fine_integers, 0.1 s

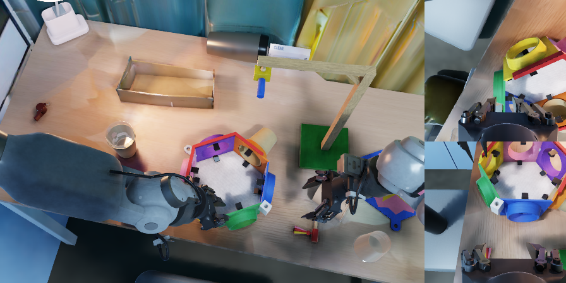R 437 -176 114, -4 40 -91, 100 5 -2, 73. L 375 4 137, 22 -41 -88, 87 49 -1, 31. Camera 120 -13 1089, 40 7 -91, 18 -98 0
43703,-17612,11420,-19310,-20284,-3901,7257,37504,410,13672,13686,23319,-3459,3072

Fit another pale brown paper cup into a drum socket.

44361,-20360,11142,-20538,-19400,-4118,8252,37531,391,13703,13696,23319,-3477,3037
